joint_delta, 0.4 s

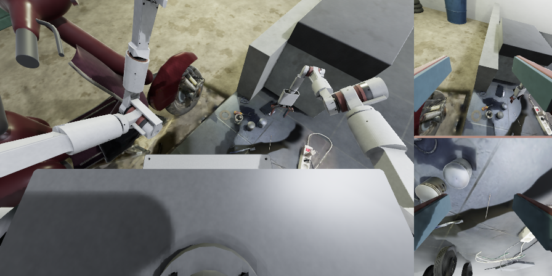R joints 164 -78 -132 11 46 82 -10, 621 -483 156, -27 5 -96, -19 -98 0, 78. L joints -135 -112 128 -102 -3 85 -23, 722 -57 758, 70 -57 -44, -55 -82 18, 78. Torso joints 71. Base. Camera 117 1 1004, 37 0 -93, 0 -100 0

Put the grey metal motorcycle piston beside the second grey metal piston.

R510500491501504512497500 L475494490507491515498500 T483 B500500500
